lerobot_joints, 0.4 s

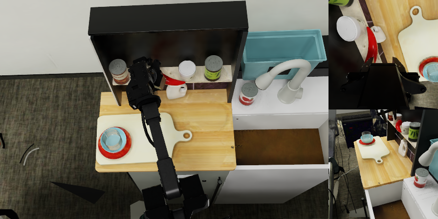R joints 15 12 -11 -12 75 127, 386 78 176, 29 -10 -95, -90 32 -30, 36. Camera -1 0 937, 39 7 -92, 1 -100 -7
{"j1.pos": 15.3, "j2.pos": 12.2, "j3.pos": -10.5, "j4.pos": -11.8, "j5.pos": 74.6, "j6.pos": 127.2, "grip.pos": 63}

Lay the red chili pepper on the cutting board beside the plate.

{"j1.pos": 13.7, "j2.pos": 14.0, "j3.pos": -13.5, "j4.pos": -13.5, "j5.pos": 76.1, "j6.pos": 130.8, "grip.pos": 66}
